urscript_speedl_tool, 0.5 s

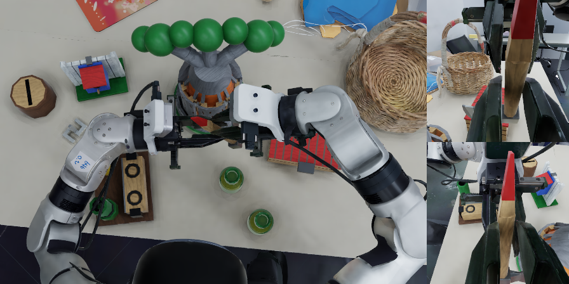R 6 666 187, -86 50 2, 3 0 100, 14. L 11 688 188, 100 -6 3, 3 -1 -100, 14. Camera 917, 0 97 24, 100 0 0

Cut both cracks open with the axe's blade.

speedl(in_tool([0.002, -0.003, 0.000, 0.00, 0.00, 0.00]), a=5) # right
rq_move(152) # right
speedl(in_tool([-0.001, 0.000, 0.002, 0.00, 0.00, 0.00]), a=5) # left
rq_move(254) # left
